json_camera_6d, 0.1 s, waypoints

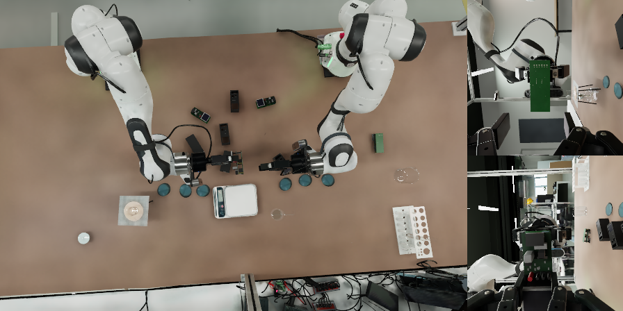R 8 13 1247, 100 -9 2, -1 11 99, 35. L 106 46 1242, -100 10 -1, 0 11 99, 68. Camera 1525, 0 -11 -99
{"right": {"position": [0.008, 0.013, 1.247], "rotation": [0.092, 0.990, -0.108, -0.008, 0.109, 0.994], "gripper": 0.035}, "left": {"position": [0.106, 0.046, 1.242], "rotation": [-0.098, -0.989, 0.112, 0.000, 0.112, 0.994], "gripper": 0.068}}

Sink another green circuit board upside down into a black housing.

{"right": {"position": [0.008, 0.011, 1.247], "rotation": [0.093, 0.991, -0.092, -0.015, 0.094, 0.995], "gripper": 0.000}, "left": {"position": [0.101, 0.041, 1.242], "rotation": [-0.098, -0.989, 0.111, 0.005, 0.111, 0.994], "gripper": 0.068}}
